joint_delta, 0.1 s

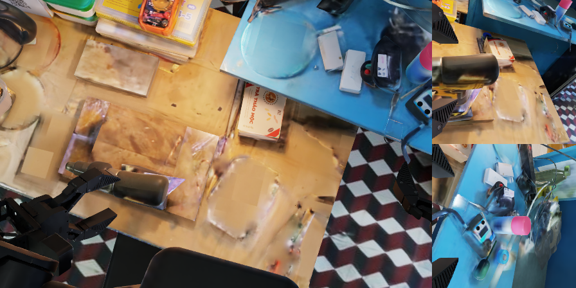R joints 28 -11 -34 -156 -5 67 42, 382 -336 296, 80 22 -56, 29 -96 3, 108. L joints 9 127 -66 -154 -2 2 34, 174 217 243, 54 -53 -66, -78 -3 -62, 80. Camera 157 12 1169, 17 4 -98, 25 -97 0

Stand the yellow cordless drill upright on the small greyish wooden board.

L480537541497573464436501
